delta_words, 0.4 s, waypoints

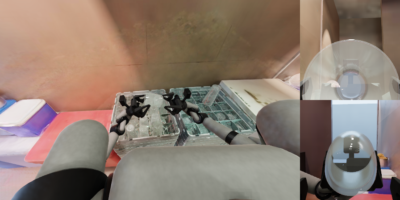R 79 378 359, -91 -39 -13, -13 -1 99, 80. L -15 361 350, 80 -60 10, 12 0 -99, 75. Base. Camera 1410, 0 71 70, 100 0 0

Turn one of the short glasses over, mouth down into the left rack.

R left 22 up 8 near 4 tipaway 0 open 1 L tipaway 0 close 41 B500500500
